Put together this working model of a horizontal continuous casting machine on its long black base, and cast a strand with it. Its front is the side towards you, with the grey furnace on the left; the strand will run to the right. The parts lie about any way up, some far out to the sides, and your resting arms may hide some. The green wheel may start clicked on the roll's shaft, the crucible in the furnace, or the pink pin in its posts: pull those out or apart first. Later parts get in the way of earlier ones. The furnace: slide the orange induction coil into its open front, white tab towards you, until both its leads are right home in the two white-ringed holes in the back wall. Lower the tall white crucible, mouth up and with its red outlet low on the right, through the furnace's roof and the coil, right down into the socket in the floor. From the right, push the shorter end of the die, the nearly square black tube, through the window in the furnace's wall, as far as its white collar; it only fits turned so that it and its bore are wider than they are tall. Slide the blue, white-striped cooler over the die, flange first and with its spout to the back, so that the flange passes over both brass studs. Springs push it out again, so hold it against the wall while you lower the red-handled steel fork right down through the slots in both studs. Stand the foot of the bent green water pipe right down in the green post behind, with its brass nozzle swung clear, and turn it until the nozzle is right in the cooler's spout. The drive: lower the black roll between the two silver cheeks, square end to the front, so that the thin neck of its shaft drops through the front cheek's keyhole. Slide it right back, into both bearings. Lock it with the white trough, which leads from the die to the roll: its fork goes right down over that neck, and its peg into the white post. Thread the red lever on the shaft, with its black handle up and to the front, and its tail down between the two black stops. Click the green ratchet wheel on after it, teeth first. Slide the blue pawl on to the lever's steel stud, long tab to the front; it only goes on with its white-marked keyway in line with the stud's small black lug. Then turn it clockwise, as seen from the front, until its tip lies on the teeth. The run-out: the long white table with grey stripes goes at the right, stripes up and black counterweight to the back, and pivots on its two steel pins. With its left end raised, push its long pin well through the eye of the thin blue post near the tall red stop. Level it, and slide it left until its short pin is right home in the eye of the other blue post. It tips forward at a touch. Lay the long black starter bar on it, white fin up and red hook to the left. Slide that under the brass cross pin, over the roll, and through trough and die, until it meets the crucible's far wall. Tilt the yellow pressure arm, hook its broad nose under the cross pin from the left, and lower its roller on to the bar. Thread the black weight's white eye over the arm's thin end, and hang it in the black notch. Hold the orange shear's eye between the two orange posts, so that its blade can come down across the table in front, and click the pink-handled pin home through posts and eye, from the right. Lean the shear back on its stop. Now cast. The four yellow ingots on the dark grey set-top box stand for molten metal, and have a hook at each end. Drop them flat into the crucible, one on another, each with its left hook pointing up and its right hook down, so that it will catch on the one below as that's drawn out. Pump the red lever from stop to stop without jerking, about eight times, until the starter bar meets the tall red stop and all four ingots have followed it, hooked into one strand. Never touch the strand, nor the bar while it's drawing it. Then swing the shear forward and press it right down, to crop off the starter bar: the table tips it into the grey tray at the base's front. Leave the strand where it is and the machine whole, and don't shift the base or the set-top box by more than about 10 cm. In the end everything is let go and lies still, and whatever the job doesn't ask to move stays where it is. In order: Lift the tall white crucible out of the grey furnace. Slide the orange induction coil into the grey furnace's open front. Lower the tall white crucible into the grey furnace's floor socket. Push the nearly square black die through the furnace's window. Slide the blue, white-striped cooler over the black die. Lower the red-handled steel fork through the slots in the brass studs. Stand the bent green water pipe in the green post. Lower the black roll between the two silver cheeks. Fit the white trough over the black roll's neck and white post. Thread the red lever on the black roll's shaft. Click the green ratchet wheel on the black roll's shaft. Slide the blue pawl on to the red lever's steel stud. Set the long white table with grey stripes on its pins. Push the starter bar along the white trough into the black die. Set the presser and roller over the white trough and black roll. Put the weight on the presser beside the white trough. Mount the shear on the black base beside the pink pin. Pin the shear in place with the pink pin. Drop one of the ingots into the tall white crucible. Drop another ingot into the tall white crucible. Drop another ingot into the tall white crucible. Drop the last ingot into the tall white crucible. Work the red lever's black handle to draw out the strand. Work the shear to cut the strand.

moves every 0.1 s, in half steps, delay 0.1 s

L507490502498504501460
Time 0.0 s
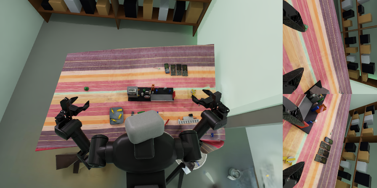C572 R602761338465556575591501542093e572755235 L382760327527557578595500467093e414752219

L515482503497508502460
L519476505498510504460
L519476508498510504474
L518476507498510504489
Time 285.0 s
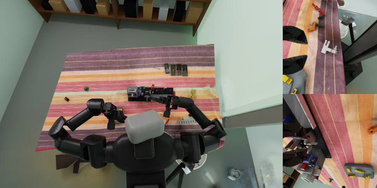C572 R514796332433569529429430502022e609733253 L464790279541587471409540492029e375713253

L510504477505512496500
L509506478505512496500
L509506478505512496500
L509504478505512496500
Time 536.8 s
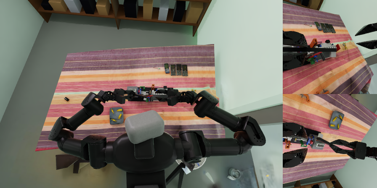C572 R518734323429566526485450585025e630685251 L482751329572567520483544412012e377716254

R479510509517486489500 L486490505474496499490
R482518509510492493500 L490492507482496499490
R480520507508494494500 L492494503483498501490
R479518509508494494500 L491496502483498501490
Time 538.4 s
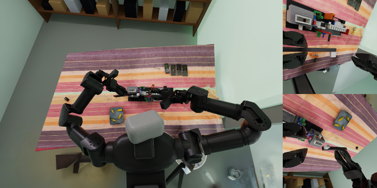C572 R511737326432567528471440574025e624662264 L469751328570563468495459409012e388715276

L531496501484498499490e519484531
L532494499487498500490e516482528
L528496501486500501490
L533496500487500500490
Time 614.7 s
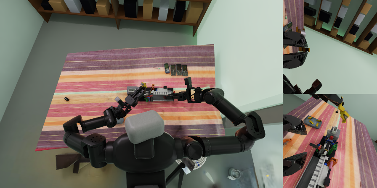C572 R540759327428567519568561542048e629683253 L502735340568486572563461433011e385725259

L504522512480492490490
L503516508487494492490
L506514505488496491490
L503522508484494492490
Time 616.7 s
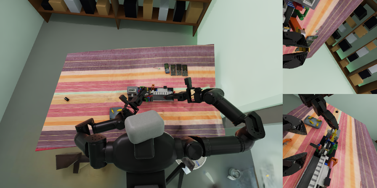C572 R540759327428567519568561541048e629683253 L504761348549517585555418485011e398739256

L504524505488494494490
L504522505491496494490
L501518504492498496490
L502518503492498496490
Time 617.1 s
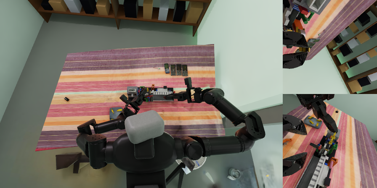C572 R540759327428567519568561541048e629683253 L504766349547522585552415493011e400742255

L502510503495498496490
L504510502
L503510500
L503512500
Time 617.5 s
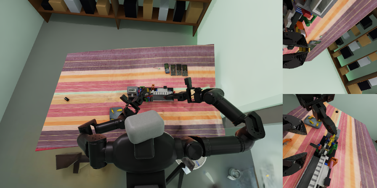C572 R540759327428567519568561541048e629683253 L504769349547524585551414497011e401742255

L504512499
L504512499
L504510499
L503510498
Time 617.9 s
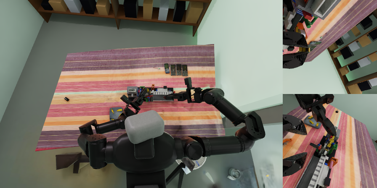C572 R540759327428567519568561541048e629683253 L505771349547524585551414497011e402743255

L503508498
L504510499499500498490
L504508499
L504508499
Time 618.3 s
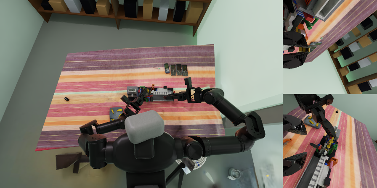C572 R540759327428567519568561541048e629683253 L505773349546524585550414497011e403744255

L504508499
L503510498
L503510498
L503508498
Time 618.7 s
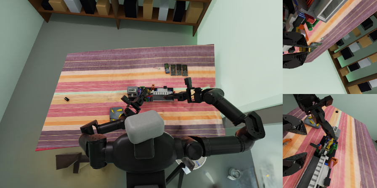C572 R540759327428567519568561541048e629683253 L505775349546524585550414497011e404744254

L504504499e506506491
Le506506491
hold
hold
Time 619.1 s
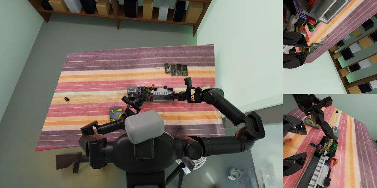C572 R540759327428567519568561541048e629683253 L505776349546525585550414498011e404745253

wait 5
L502502499
L503506498499498498490
L504510499
L506508498
L507506500
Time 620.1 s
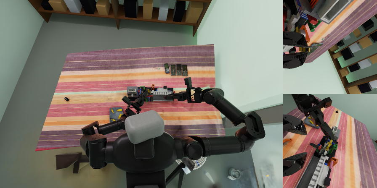C572 R540759327428567519568561541048e629683253 L506777349546524585550413498011e406746253

L507506500
L507502500
L509500498
L507500500
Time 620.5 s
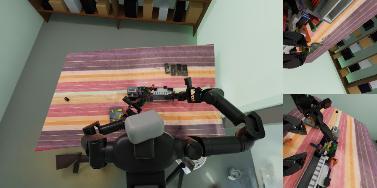C572 R540759327428567519568561541048e629683253 L508777349546524585549413498011e407747253

hold
hold
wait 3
L496500501499500486490
L490500500499500473490
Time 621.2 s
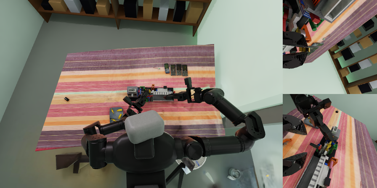C572 R540759327428567519568561541048e629683253 L509777349547523585548412498011e407747253

L486504498499500473490
L489504498499500478490
L492506499498500484490
L492506499499500486490
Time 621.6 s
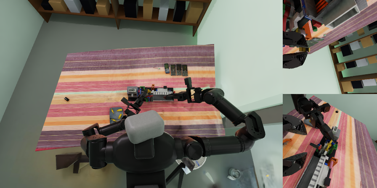C572 R540759327428567519568561541048e629683253 L506778349550515585532405498011e406747249

L492508499498502484490
L492508499498502484490
L493506498499500488490
L493506498499500488490
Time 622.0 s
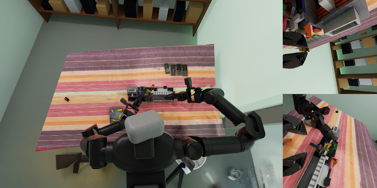C572 R540759327428567519568561541048e629683253 L505779349552510585521402499011e406748247

L493508500499500486490
L493508500499500486490e505506481
L494506499499500488490e505506484
L494508499498500487490
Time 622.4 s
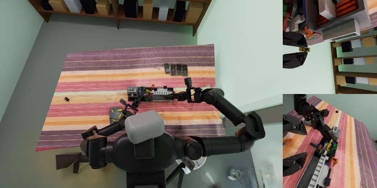C572 R540759327428567519568561541048e629683253 L504779349553505585512401499011e406748245

L494508499499500486490
L492508499499500486490
L494506499499500488490
L497504500498500494490
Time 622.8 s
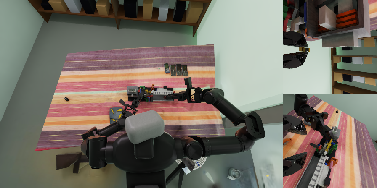C572 R540759327428567519568561541048e629683253 L502781349553501585502400499011e407749244

hold
hold
hold
L499502498500500500516
L499502498500500500516
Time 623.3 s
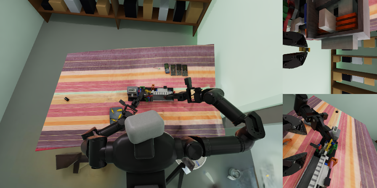C572 R540759327428567519568561541048e629683253 L502781349553500585501400500011e407749244

L500500500500500500513
L500500500500500500506
hold
hold
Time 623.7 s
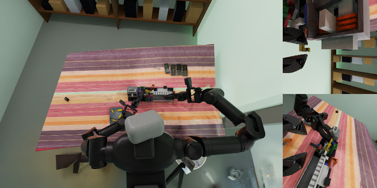C572 R540759327428567519568561541048e629683253 L502781349553500585501400500025e407749243

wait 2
L494500489
L487500480
L482500473
L485500477
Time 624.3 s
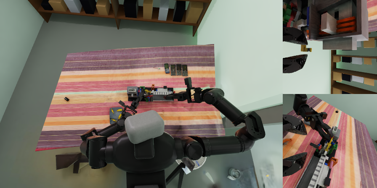C572 R540759327428567519568561541048e629683253 L501781347553500585501400500025e405748242

L483500478500500500517
L480500477498500501517
L476502478498498504513
L477500480500498503505
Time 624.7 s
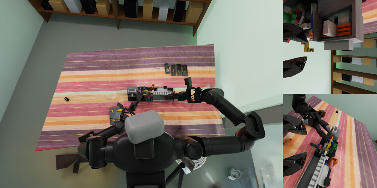C572 R540759327428567519568561541048e629683253 L497781342553501585501400501039e401746239

L479500479
L477500480498500501500
L477500480497500502500
L485500487
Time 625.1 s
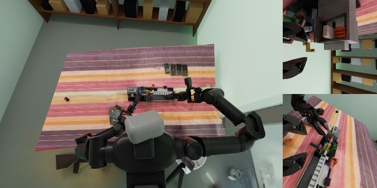C572 R540759327428567519568561541048e629683253 L493781338553503585502400501041e398744236

L482502489498498504500e488492481
L474502489496498505500e485490481
L470502487496498505500
L472500489496498505500
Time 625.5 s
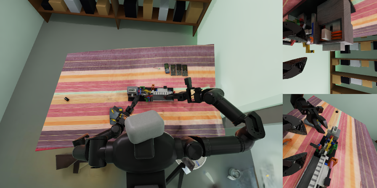C572 R540759327428567519568561541048e629683253 L489782336552506585505400504041e395742233

L473500488495498506500
L472500486495498506500
L472500486496498505500
L474500489496498505500
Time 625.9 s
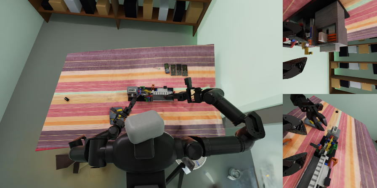C572 R540759327428567519568561541048e629683253 L484783333550511586509401507041e390738231

L474502489495498504500
L473500488495498504500
L470502487496498505500
L472502489496498505500
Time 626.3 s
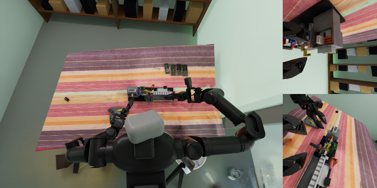C572 R540759327428567519568561541048e629683253 L478783331549515586512401510041e387735229

L470504487495498506500
L472502486495498506500
L473500488495500504500
L476502488495500504500
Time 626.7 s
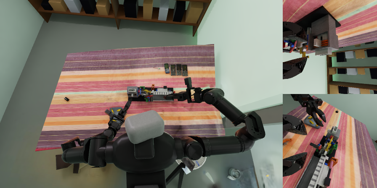C572 R540759327428567519568561541048e629683253 L473784328547520586516402514041e383730228

L474500489496498505500
L473502488496498505500
L473502488495498506500
L470502487495498506500
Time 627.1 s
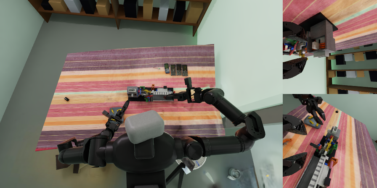C572 R540759327428567519568561541048e629683253 L468784326546524586519403517041e380726227

L473500488495498504500
L470502487496498505500e486476488
L473500488496498505500e487476490
L476500488496500505500
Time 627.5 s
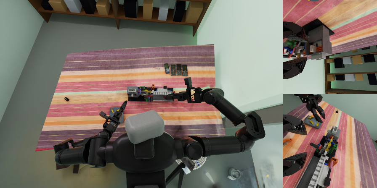C572 R540759327428567519568561541048e629683253 L462785323543528586522405520041e376721227

L474500489495500504500
L472502489495498506500
L470500490495498506500
L474500489496498505500
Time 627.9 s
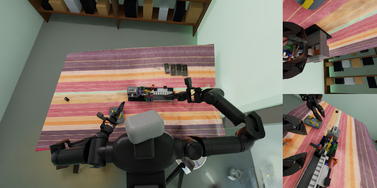C572 R540759327428567519568561541048e629683253 L457785321542533585526406524041e374716227

L473500491496498505500
L473502488495498504500
L470500490496498505500
L476500491496500505500
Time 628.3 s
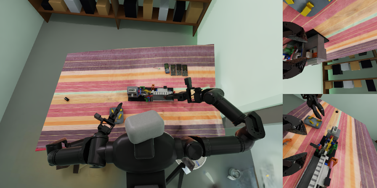C572 R540759327428567519568561541048e629683253 L451786319539537584528408527041e371710227

L476500491496500505500
L471502492496498505500
L470502493495498506500
L471500492495498506500
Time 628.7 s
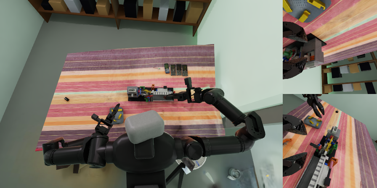C572 R540759327428567519568561541048e629683253 L446786317537541583531410530041e369705229

L471500492496498505500
L473502491495498504500
L471502492495500506500
L474500495496500505500
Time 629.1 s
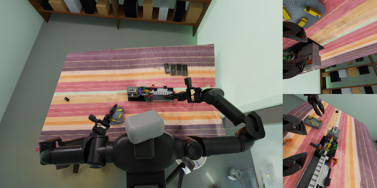C572 R540759327428567519568561541048e629683253 L440787315534545582534412534041e368699230

L472500496496498505500
L472500496496498505500
L472500496495498506500
L470502497495498506500
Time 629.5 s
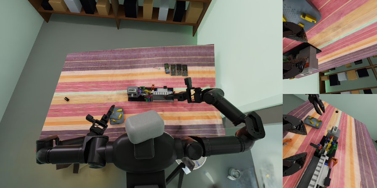C572 R540759327428567519568561541048e629683253 L435788314532549581537415537041e366694233

L470500497496500505500
L470500497496500505500
L470500497495498506500
L476500498496498505500
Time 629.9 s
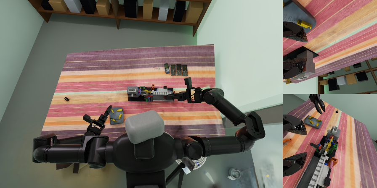C572 R540759327428567519568561541048e629683253 L428788313529553580540418540041e366688235

L474500499496500505500
L470502497496500505500
L469500499496498505500
L469502499495498506500
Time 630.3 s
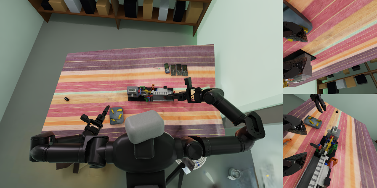C572 R540760327428567519568561541048e629683253 L423789313526556578542420543041e366683237

L470502500495498506500
L470502500496498505500
L469502499496500505500
L470502497496500505500e503474518
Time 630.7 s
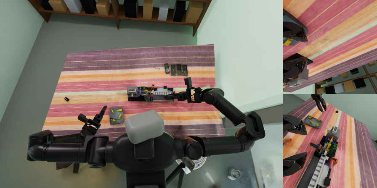C572 R540760327428567519568561541048e629683253 L417789313523560577545423546041e366679238

L470502500495498506500
L470502500495498506500
L470502500496500505500
L468502501496500505500
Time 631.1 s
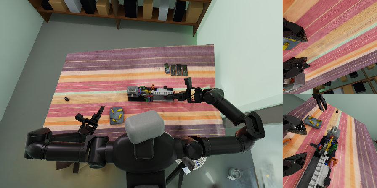C572 R540760327428567519568561541048e629683253 L412790312520563575547427549041e366674241

L466502501495498506500
L467502500495498506500
L466502498495498506500
L469502499495498506500
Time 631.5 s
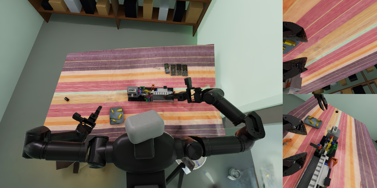C572 R540760327428567519568561541048e629683253 L406790312517566573549430552041e367671242

L470502500495498506500
L470502500496498505500
L467502500498498507500
L466502498495498506500
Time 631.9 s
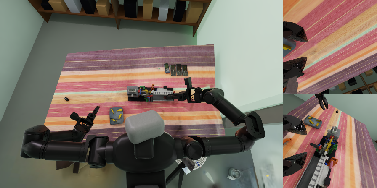C572 R540760327428567519568561541048e629683253 L400791312514569571551434555041e368668243

L466502498495498506500
L466500501496500508500
L467502500495498506500
L468502501495498506500
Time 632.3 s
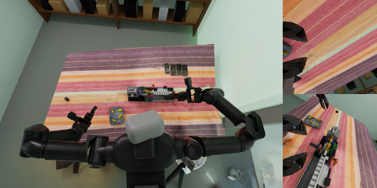C572 R540760327428567519568561541048e629683253 L394792311510572568553438558041e368665244

L470500503496498505500
L468500504496498505500
L465500504495498506500
L466500505496498508500
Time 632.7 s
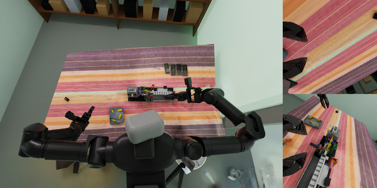C572 R540760327428567519568561541048e629683253 L388792311507575566554442561041e369663245

L466500505496500508500
L468500504495500506500
L467500503495498506500e501496492
L470500503496498505500e499498488
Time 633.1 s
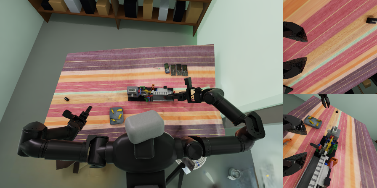C572 R540760327428567519568561541048e629683253 L382793312503578563556447563041e370661245

L471502505496498505500
L469502506496498505500
L469500509496498505500
L466500508495498506500
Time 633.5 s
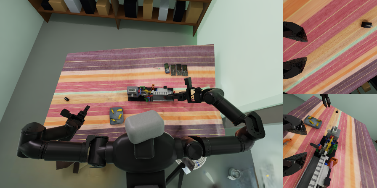C572 R540760327428567519568561541048e629683253 L377793312499580560557451566041e370661244

L467500510496498508500
L469500509496498508500
L469502506495498506500
L472502506496498505500
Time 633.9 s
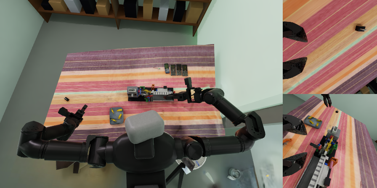C572 R540760327428567519568561541048e629683253 L371794313495582557558456568041e370661245

L469500509496498505500e497506492
L470502510495498506500e496506491
L470500513495498506500
L472500513496500505500
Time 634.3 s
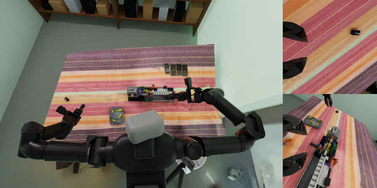C572 R540760327428567519568561541048e629683253 L365794315490584554559461571041e369661244

L470500513496500505500
L468502511495498506500
L470502513495498506500
L476502511496498505500
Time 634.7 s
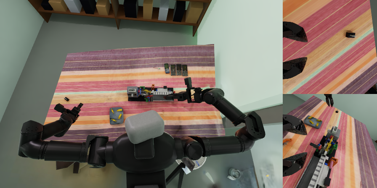C572 R540760327428567519568561541048e629683253 L359795317487585551560466573041e369662245

L474500512496500505500
L474502512496500505500
L470500513498498507500e496514495
L471502512495498506500
